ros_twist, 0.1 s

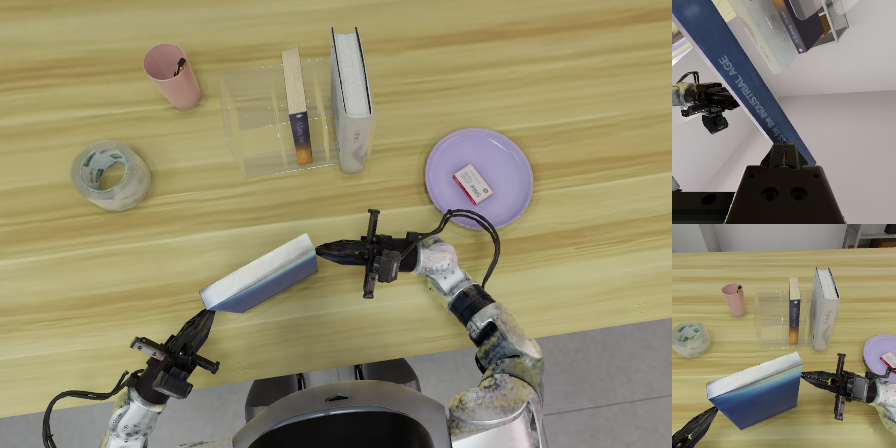R 232 -8 168, 13 95 27, -85 25 -47, 0. L 167 155 170, 67 -69 26, 52 70 49, 0. Camera 117 -4 764, 25 -4 -97, -14 -99 1

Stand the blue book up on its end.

right_twist: {linear: {x: 0.001, y: -0.049, z: -0.030}, angular: {x: -0.14, y: 0.58, z: -0.44}}
right_gripper: {position: 0.014}
left_twist: {linear: {x: -0.005, y: 0.034, z: -0.010}, angular: {x: 0.05, y: 0.57, z: -0.41}}
left_gripper: {position: 0.024}
